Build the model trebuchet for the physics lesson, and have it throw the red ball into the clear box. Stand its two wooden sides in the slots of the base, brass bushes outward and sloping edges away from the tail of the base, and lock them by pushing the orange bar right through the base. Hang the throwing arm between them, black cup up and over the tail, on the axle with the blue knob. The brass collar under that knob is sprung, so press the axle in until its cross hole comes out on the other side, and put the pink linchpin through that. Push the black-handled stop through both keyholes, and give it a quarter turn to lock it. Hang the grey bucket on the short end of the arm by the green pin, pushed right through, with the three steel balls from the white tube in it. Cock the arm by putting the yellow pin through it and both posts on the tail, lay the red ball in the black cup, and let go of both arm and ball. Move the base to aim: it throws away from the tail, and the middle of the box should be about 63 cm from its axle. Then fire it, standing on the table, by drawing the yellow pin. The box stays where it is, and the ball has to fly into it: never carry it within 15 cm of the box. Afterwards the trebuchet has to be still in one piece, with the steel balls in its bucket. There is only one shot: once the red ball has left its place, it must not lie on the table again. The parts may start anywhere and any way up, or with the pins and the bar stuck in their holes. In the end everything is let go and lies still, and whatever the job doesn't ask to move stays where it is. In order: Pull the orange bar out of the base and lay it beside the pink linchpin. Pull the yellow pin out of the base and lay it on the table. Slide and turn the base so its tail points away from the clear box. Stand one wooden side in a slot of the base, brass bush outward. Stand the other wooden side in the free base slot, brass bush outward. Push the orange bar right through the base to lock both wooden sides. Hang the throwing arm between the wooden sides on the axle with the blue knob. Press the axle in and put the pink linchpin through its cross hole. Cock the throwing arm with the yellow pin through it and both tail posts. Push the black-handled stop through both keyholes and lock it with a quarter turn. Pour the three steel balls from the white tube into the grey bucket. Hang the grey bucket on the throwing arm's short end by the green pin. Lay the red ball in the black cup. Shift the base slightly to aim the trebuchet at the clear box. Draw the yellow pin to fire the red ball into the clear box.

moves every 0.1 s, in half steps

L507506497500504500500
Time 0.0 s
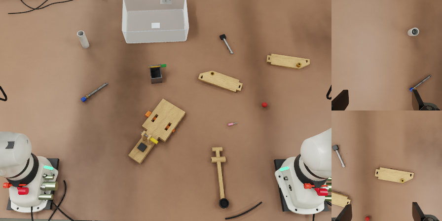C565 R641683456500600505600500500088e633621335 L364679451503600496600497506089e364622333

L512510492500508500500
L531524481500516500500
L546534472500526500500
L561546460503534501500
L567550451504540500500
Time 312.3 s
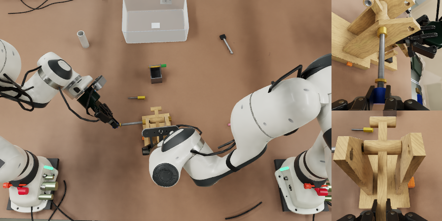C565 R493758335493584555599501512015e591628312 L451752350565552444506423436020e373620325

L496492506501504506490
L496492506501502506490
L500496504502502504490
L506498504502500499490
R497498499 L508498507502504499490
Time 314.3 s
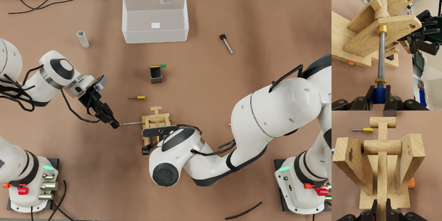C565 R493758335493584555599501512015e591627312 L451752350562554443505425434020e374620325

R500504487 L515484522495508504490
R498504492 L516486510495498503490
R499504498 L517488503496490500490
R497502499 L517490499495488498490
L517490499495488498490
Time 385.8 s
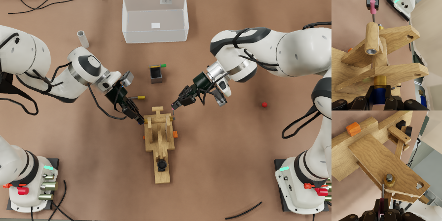C565 R506744367423546456504435424009e602624326 L477751353563552443501426433020e385624333

R506486490
R503484483494496501490
R500484482494496501490
R499482485495498503490
R498482486495498503490
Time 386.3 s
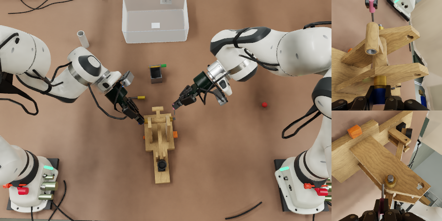C565 R507744367424548456503435424009e602624326 L477751353563552443501426433020e385624333

R499484487
R500488491
R502494495
R505500497
R505502497
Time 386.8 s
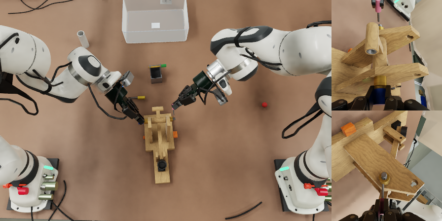C565 R507742366424546455504433425009e603624326 L477751353563552443501426433020e385624333

R504502500
hold
hold
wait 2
R504502498501508511490
R505502497500516520490
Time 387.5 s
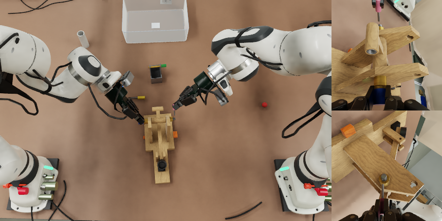C565 R507742365423545455504433426009e604624326 L477751353563552443501426433020e385624333

R508502498501524526490
R511502499501528530490
R509500500502530532490
R510498502502530532490
R507498506504524522491
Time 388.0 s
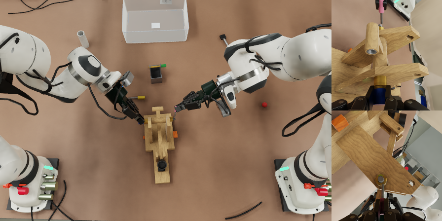C565 R509742363410529467505433426009e604623326 L477751353563552443501426433020e385624333

R504500509504516514491
R498502510503510507490
R494502510504508505491
R491504509504506505490
R493508508504506503491
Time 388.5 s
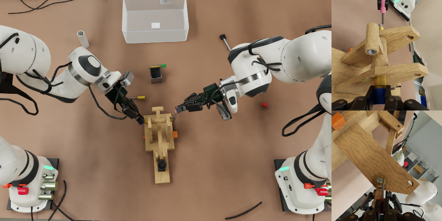C565 R510742363408526469506433426009e604623327 L477751353563552443501426433020e385624333

R491508509504506503490
R491510509504506503491
R489510510505506502490
R490512511504506500491
R492514511504506500491
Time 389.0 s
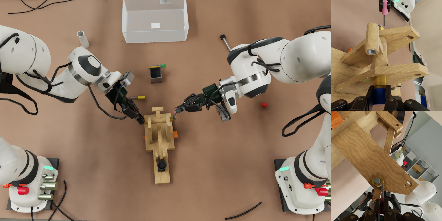C565 R509742362408525469506433426009e604623326 L477751353563552443501426433020e385624333

R494516510504506500491
R494518510504506500490
R495520509504506500491
R495520509504506500490
R495520509504506500491
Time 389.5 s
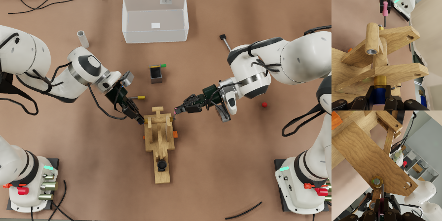C565 R509742361408525470506433426009e604623326 L477751353563552443501426433020e385624333

R496520511504506500491
R494518511504506500491
R494518511504506500490
R494518511504506500491
R495518509
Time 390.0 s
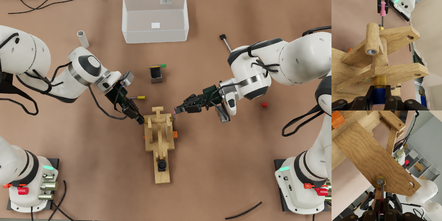C565 R509743362407525472505434425009e603624326 L477751353563552443501426433020e385624333

R495514504
R496512502
R497508499
R496504497
R496504497
R496504497
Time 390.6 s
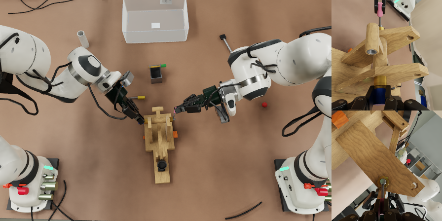C565 R509744363407525473504434425009e602624326 L477751353563552443501426433020e385624333

R496504497
R496506497
R496506497
R498506496
R499506498
R499506498
R499506498
R503506496
R506508495498502501491 L498500501
R511508495 L498500501511502504490
R513508494 L498500501522502505490
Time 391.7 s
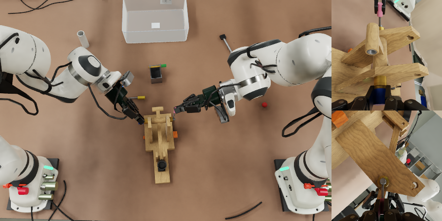C565 R508744363407524473504434425009e602624326 L477751354563553443501426433020e385624333

R515508495 L499500503529502506490
R515508495 L498500501536500505490
R515508495500498496491 L497500499518500505490
R513508494499496494491 L497500499499498503490
R511508495500494491491 L496500497483498501490
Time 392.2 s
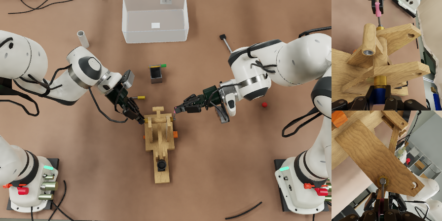C565 R509744363407524473505434425009e602624326 L477751354562559448501433426020e383623330

R511508495501492488491 L496500497473498499490
R507506497500486482491 L496498497460498499490
R505506497500482476491 L498498496449500500490
R504508498500480471491 L498498496462500500490
R503508496502480471491 L498498496479502503490
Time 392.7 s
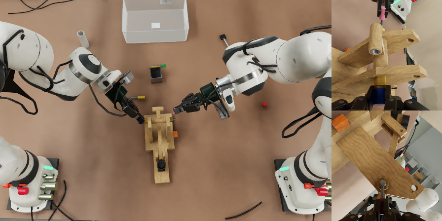C565 R508744362412532465506435425009e602624326 L477751354564546439500420440020e386626336

R501508497502480471491 L496500497504504505490
R500510496502482472491 L497500499521504508490
R500510496501486475491 L497500499528502509490
R502512495501488479491 L497500499535502508490
R505512496499492485490 L494500496519500507490
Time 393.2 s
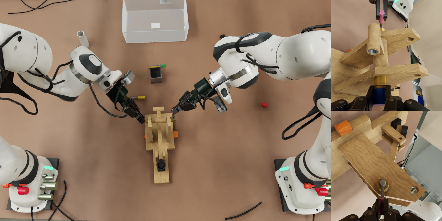C565 R506744362419541457507435424009e602624325 L477751354563552442501425434020e386625335

R506514495499496487490 L494500496503500505490
R506514495499498489490 L494500496
R508514494500498491490 L494500496
R509512496500498491490 L494500496
R509512496500498491490 L494500496
R509512496500498491490 L494500496
R509512496500498491490 L494500496
R509512496500498491490 L494500496
R509512496500498491490 L494500496
R509512496500498491490 L496500495
R511512495500498491490 L496500495
R511512495500498491490 L496500495
R511512495500498491490 L496500495
R511512495500498491490 L496500495
R513510499498500492490 L495500498504502503490
R515508499498502492490 L496500500512502503490
R518510496498502492490 L496500500504502503490
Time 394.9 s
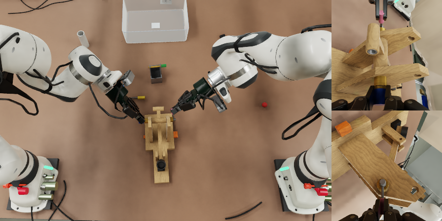C565 R505744362420542457506435424009e602624325 L477751354563553443501426432020e385625334

R519512493498502492490 L495500498496502502490
R517514490498502492490 L495498498487502501490
R516516486498502492490 L495498498478502501490
R515518484498502492490 L495498498488502503490
R514522482498502492490 L495500498500502504490
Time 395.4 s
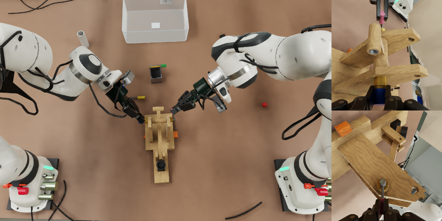C565 R505744362420542457506434425009e602624325 L477751354563550441500424436020e386625335

R516526482498502492490 L495500498504504505490
R517530481499502494490 L495500498504504505490
R517528479499500494490 L495500498504504505490
R517526479499500494490 L495500498504504505490
R517526479501500493490 L495500498504504505490
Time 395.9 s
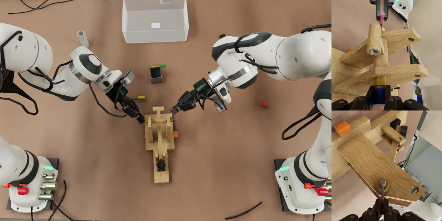C565 R505744362420542458505434425009e602624325 L477751354563550441500424436020e386625335

R517526479501500493490 L495500498504504505490
R517526479501500493490 L495500498504504505490
R517526479501500493490 L495500498504504505490
R517526479501500493490 L495500498504504505490
R517526479501500493490 L495500498504504505490
R517526479501500493490 L495500498504504505490
R517526479501498493490 L495500498504504505490
R517526479501498493490 L495500498504504505490
R517526479501498493490 L495500498504504505490
R517526479501498493490 L495500498504502505490
R517526479501498493490 L495500498504502505490
R517526479501498493490 L495500498504502505490
R515518491501498493490 L496500500520502506490
R516508501501498493490 L496500500537502507490
R519510498501498493490 L496500500520502506490
R521512492501498493490 L495498498495502504490
R518514487501498493490 L495498498472500502490
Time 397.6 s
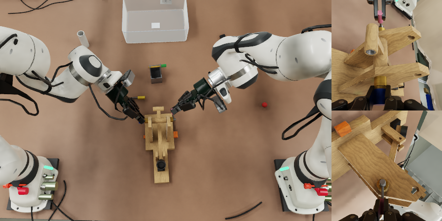C565 R505744362420542458505434425009e602624325 L477751354562555444500428431020e385624332

R516516482501500493490 L495498498456500501490
R513522481501500493490 L495500498477502502490
R512526479501500493490 L495500498504504503490
R512526479501498493490 L495500498513504505490
R514532478501498493490 L495500498514502507490
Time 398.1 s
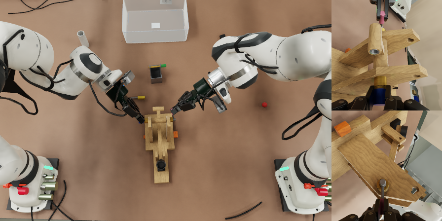C565 R505744362420542458505434425009e602624325 L477751354563548439499422437020e387626336

R518536476501498493490 L495500498511502506490
R517532479501498493490 L495500498509502505490
R517526479501498493490 L495500498509502505490
R517526479501498493490 L495500498507502506490
R517526479501498493490 L495500498507502506490
R517526479501498493490 L495500498507502506490
R517526479501498493490 L495500498507502506490
R517526479501498493490 L495500498507502506490
R517526479501498493490 L495500498507502506490
R517526479501498493490 L495500498507502506490
R517526479501498493490 L495500498507500506490
R517526479501498493490 L495500498506500504490
R517526479501498493490 L495500498506500504490
R517526479501498493490 L495500498506500504490
R517526479501498493490 L495500498506500504490
R517526479501498493490 L495500498506500504490
R517522485501498493490 L495500498518500505490
R516518492501498493490 L496500500531500505490
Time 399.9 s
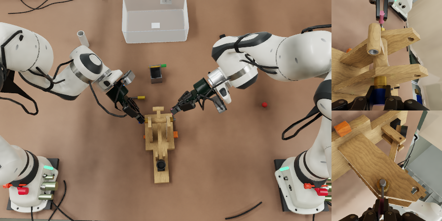C565 R505744362420542458505434425009e602624325 L477751354562551441500424435020e386625335

R516514497501498493490 L496500500541500507490
R517510503501498493490 L496500500547500507490
R518510500501498493490 L496500500524498504490
R521512497501498493490 L496498500501498502490
R522512494499498494490 L495498498479498499490
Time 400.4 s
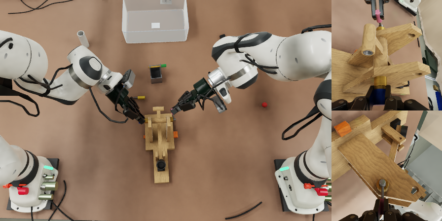C565 R505744362420542458505434425009e602624325 L477751354561561449501435424020e383623329

R524514491499498494490 L495498498468498497490
R523514487499498494490 L495498498459498497490
R521516484499498494490 L495498498455500499490
R520516482499500494490 L495498498453500500490
R517518479499500494490 L495498498454502502490
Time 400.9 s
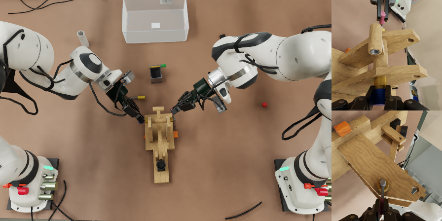C565 R505744362420542458505434425009e602624325 L477751354564546438499420440020e387626337

R516520477499500494490 L495498498478502504490
R513524476501498493490 L495500498501504506490
R513528476501498493490 L495500498519504509490
R510530475501498493490 L495500498533502509490
R514536473501498493490 L495500498530502508490
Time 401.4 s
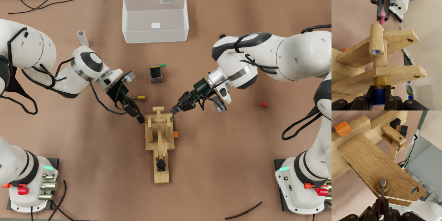C565 R505744362420542458505434425009e602624325 L477751354563546437499420440020e388627338

R516542473501498493490 L495500498523500507490
R518544472501498493490 L495500498513500505490
R517538474501498493490 L495500498508500503490
R518532476500496491490 L495500498506500504490
R517526479500496491490 L495500498506500504490
R517526479500496491490 L495500498506500504490
R517526479500496491490 L495500498506500504490
R517526479500496491490 L495500498506500504490
R517526479500496491490 L495500498506500504490
R517526479500496491490 L495500498506500504490
R517526479500496491490 L495500498506500504490
R517526479500496491490 L495500498506500504490
R517526481500496491490 L495500498506500504490
R517526481500496491490 L495500498506500504490
R517526481500496491490 L495500498506500504490
R517526481500496491490 L495500498506500504490
R517526481500496491490 L495500498506500504490
R517526481500496491490 L495500498506500504490
R517526481500496491490 L495500498506500504490
R518522483500496491490 L495500498506500504490
R517520485500496491490 L495500498506500504490
R518512491500496491490 L495500498506500504490
R518504500500496491490 L495500498506500504490
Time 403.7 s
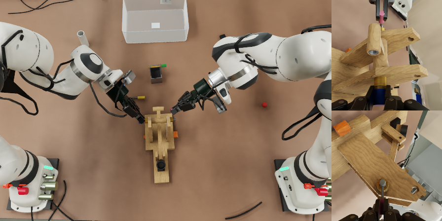C565 R505744362419542458505434425009e602624325 L477751354562550439499423436020e386626336

R519494509500496491490 L495500498506500504490
R521486517500498491490 L495500498506500504490
R523482520499498494490 L495500498506500504490
R524478524 L493500499506500504490
R522480523 L493500499506500504490
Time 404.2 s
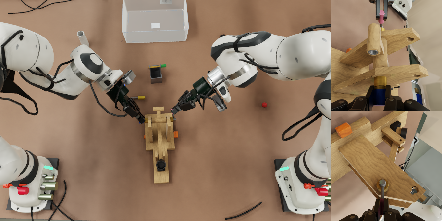C565 R506744362421544456505434425009e602624325 L477751354562550440499423436020e386626336

R522480523 L493500499506500504490
R522480523 L493500499506500504490
R522480523 L493500499506500504490
R522480523 L493500499506500504490
R518480520 L492500497
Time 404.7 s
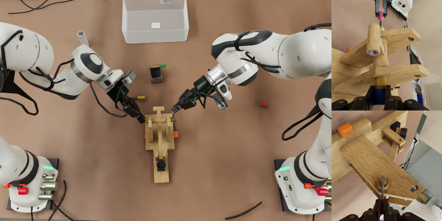C565 R507743364422545456505434425009e603624325 L477751354562551440499424435020e386626335

R516486515 L492500497
R505488502 L492500497
R500494491 L492500497
R498498486 L492500497
R499502487 L492500497
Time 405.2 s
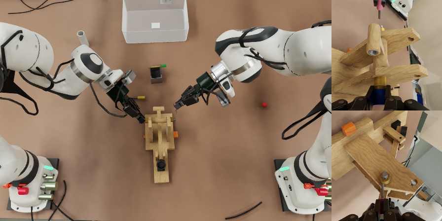C565 R509741366421544457504434425009e606623325 L477751354562551440499424435020e386626335

R498502490 L492500497
R498502496 L492500497
L492500497
L492500497
L492500497
L492500497
L492500497
L492500497
L492500497
L492500497
R499500498503512512490 L492500497
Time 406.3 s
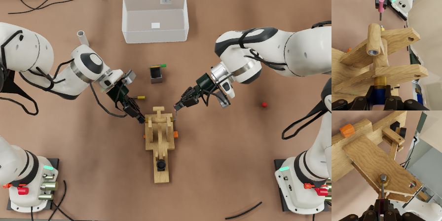C565 R509742364422544457504434425009e606623325 L477751354562551440499424435020e386626335

R503498496509522524491 L492500497
R508498494514528533491 L492500497
R515500491516532539491 L492500497
R515496491517534541491 L492500497
R513490490517534545491 L492500497
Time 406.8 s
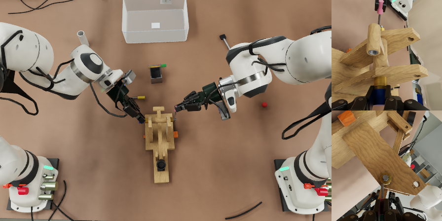C565 R509743364409532473502439421009e607622325 L477751354562551440499424435020e386626335

R510488493514522533491 L492500497
R509492500510512522491 L492500497
R501496506508506512491 L492500497
R495498509506504508491 L492500497
R494502505503502507491 L492500497
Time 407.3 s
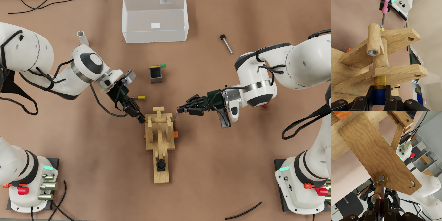C565 R511742362404522483501442418009e607622325 L477751354562551440499424435020e386626335

R493504503503502505490 L492500497
R493506503504502505491 L492500497
R491506504504502505491 L492500497
R491506504504502505491 L492500497
R490508507504502505490 L492500497
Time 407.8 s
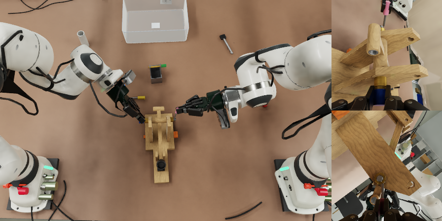C565 R510742362404521483502442419009e607622325 L477751354562551440499424435020e386626335

R492510506504502505491 L492500497
R493510503504500505491 L492500497
R493510503504500505490 L492500497
R493510503504500505490 L492500497
R494510505504502505490 L492500497
